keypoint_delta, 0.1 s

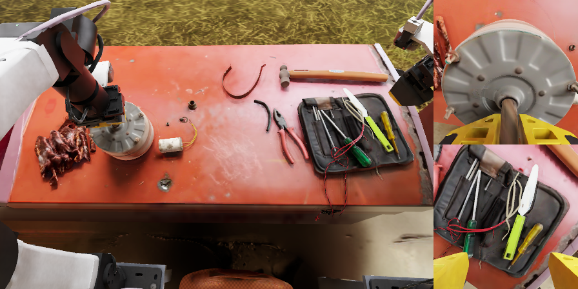R 369 424 323, -19 96 22, 78 1 62, 63. L -235 478 284, -3 99 14, 98 0 20, 13. Camera 613, -2 91 42, 100 2 0

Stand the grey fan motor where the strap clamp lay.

R500500500496500497503501503 L503452497486499508512499513
